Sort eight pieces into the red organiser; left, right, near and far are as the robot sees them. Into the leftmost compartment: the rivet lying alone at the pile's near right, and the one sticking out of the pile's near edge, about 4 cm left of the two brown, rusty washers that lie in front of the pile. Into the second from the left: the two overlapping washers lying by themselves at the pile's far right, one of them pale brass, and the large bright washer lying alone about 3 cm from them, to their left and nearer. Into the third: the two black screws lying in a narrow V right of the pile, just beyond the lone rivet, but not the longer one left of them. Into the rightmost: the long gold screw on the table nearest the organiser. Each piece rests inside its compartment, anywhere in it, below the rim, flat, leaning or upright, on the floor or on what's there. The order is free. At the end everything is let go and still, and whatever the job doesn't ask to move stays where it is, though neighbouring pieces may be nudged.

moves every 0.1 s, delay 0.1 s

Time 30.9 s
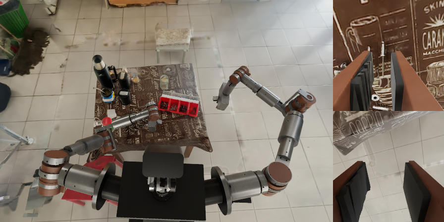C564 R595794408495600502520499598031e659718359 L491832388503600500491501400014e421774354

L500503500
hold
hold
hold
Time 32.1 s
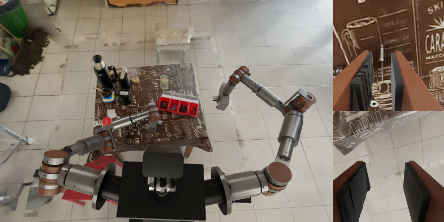C564 R595794408495600502520499598031e659718359 L491834388503600500491501400014e421774353

L501501500
L500502500
L500503500
L500503500
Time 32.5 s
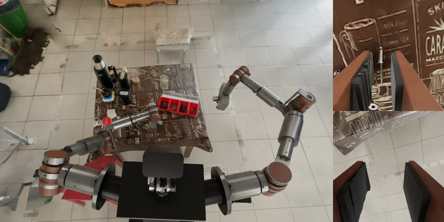C564 R595794408495600502520499598031e659718359 L491835388503600500491501400014e421774353

L500502500
L500502500
hold
hold
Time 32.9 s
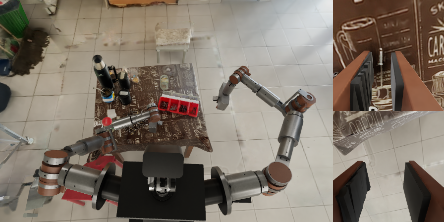C564 R595794408495600502520499598031e659718359 L491836388503600500491501400014e421774353

hold
L500499500
L500498499
hold
L500500500500500500486
L500500500500500500486
L500500500500500500496
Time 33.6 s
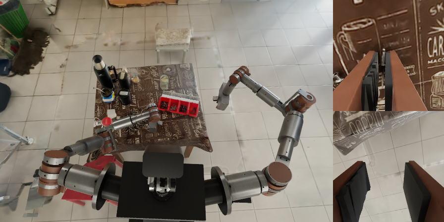C564 R595794408495600502520499598031e659718359 L492836388503600500491501400006e421774353

L500500500500500500495
L500500500500500500496
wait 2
L500497500
L500494500
L500489500
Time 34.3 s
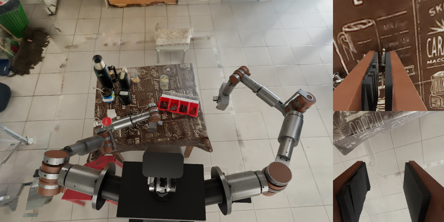C564 R595794408495600502520499598031e659718359 L492835387503600500491501400006e421774353

L500485500
L503483508
L505482514
L506481517
